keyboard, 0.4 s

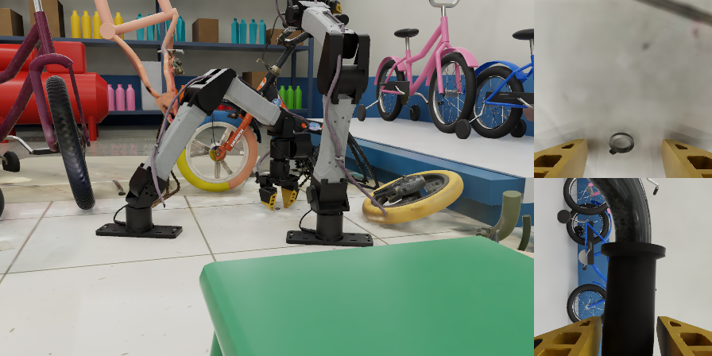R 198 -178 1370, 70 -3 71, -2 -100 -3, 35. L 37 349 1302, -1 100 -1, 84 2 55, 47. Camera 361, 0 20 98, 100 -1 0

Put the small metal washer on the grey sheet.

R> x35 L> a1 r3 s1 x47
